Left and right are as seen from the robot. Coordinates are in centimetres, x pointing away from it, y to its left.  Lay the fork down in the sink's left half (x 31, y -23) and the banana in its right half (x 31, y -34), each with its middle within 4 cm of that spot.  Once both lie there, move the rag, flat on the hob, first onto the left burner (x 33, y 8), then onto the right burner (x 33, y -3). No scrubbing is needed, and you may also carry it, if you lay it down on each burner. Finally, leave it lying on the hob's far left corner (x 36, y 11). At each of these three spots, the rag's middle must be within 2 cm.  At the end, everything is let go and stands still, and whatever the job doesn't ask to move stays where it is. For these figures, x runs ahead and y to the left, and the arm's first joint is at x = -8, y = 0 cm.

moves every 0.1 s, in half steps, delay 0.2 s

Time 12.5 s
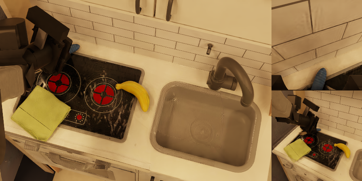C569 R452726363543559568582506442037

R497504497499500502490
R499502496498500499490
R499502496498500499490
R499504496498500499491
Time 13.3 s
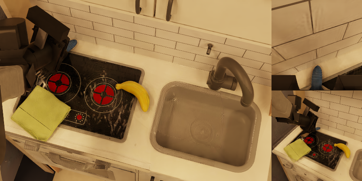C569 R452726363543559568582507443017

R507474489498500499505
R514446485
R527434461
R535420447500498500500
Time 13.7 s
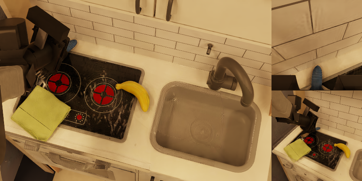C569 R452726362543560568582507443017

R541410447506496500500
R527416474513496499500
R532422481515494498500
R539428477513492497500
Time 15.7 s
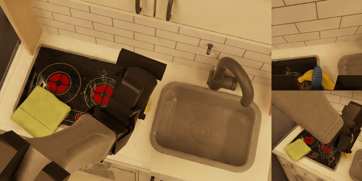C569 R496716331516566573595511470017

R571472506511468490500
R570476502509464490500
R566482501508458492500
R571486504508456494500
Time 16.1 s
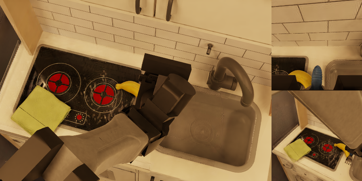C569 R507716329506566575598512482017

R573502498508466492500
R566520494506474491500
R557534496506478491500
R547546504506484491500
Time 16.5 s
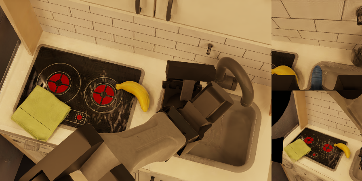C569 R518719328493565575599513497017

R543548509509488488500
R542542513512492487500
R546524522513494483500
R545512526515494481500
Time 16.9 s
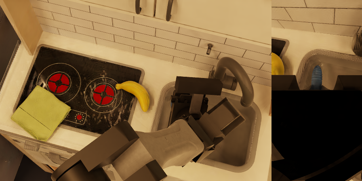C569 R520732324486567573598518502018

R543504526514496479500
R540502527514498479500
R537500526513498481500
R533498523513498483500
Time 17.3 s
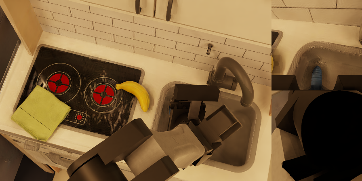C569 R521740324485567573598518504018

R527498522510498484500
R524500521510498486500
R522500518510498486500
R521506516507498487500
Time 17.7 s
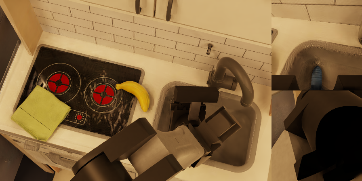C569 R522743325486565574599516504018

R521506516505498487500
R521504514505500487500
R523498514505500487500
R521496514505500487500
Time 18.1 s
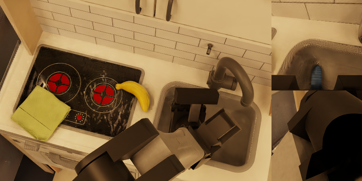C569 R522744325486564575599515505018

R522496512504500486500
R522496512504500486500
R522496512503500488500
R522496512503500488500
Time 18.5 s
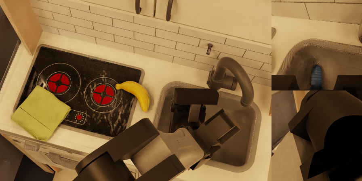C569 R522744325486564576599515505018

R522496512503500488500
R520496511503500488500
R520498511503500490500
R520498511503500490500
R518498509503500490500
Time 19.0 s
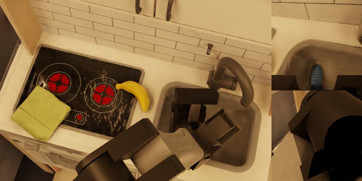C569 R522744325487564576599515505018

R518498509503500490500
R516498508503500490500
R514498508500500492500
R515500506500500492500
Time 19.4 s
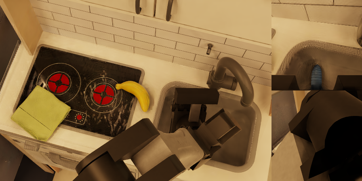C569 R523744326487563577599514505018

R513500505500500494500
R513500505500500494500
R513498507500500494500
R513498507500500494500
R511498507500500494500
R513498507502500494500
R511498505500500494500
R511498507500500494500
R511498507502500494500
R511498507500500494500
R511498507500500494529
R511498507500500494529
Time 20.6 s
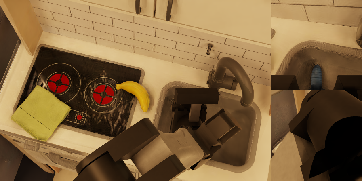C569 R523744326487563577599513505018

R507496506501500496520
R505492505
R505494503
R501494502
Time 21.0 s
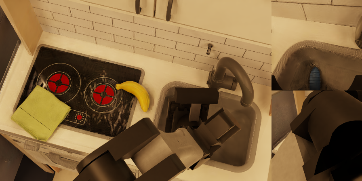C569 R524744326490564576599511505046

R494494498
R491496496500498506500
R491496496500498506500
R491496496500498506500
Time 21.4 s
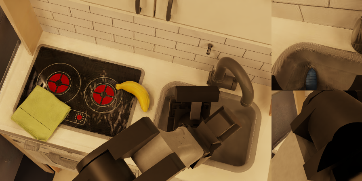C569 R526744327492564576600508504046

R492496498
R494494498
R498494501
R498496501
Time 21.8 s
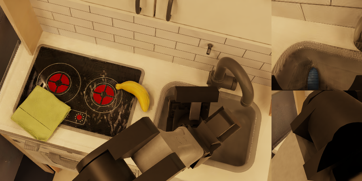C569 R525744327490564576599509505046

R501494502
R502496501
R504496501
R502496501
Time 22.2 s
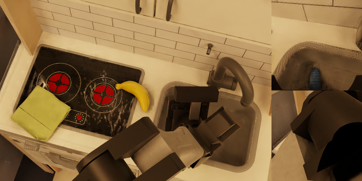C569 R524744327489564576599511506046

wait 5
R502486494
R500474485
R499460471
R501448457
R502422451492494490500
R501402449484486481500
